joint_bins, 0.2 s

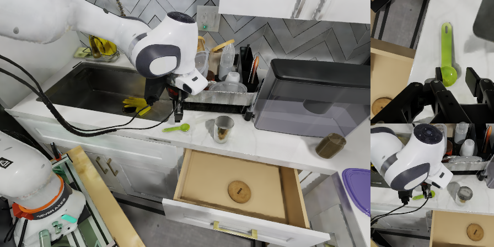R joints 24 -10 -36 -132 -1 124 27, 475 -92 307, -2 9 -100, 63 78 6, 36. Camera 176 -466 782, 46 50 -73, 74 -67 0

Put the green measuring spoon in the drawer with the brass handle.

129 134 127 121 131 141 123 105
